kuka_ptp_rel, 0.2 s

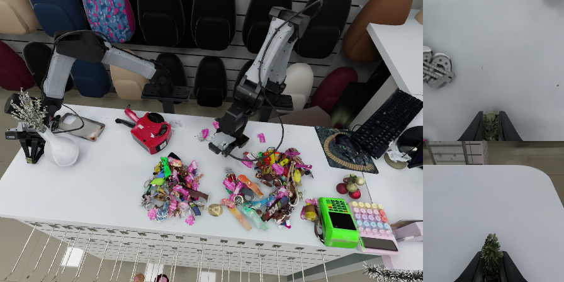R joints -59 140 86 13 -57 -35, 397 -623 16, 93 8 -35, 7 -100 -2, 15. L joints -30 97 54 -26 2 5, 309 48 25, 29 -20 -93, -58 -82 -1, 12. Camera 766 3 748, -57 -1 -82, -8 100 4

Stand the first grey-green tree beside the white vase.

R: PTP_REL {A1 -0.05, A2 0.06, A3 -0.15, A4 -0.07, A5 -0.06, A6 0.08}
R: GRIP(1.3)
L: GRIP(0.0)
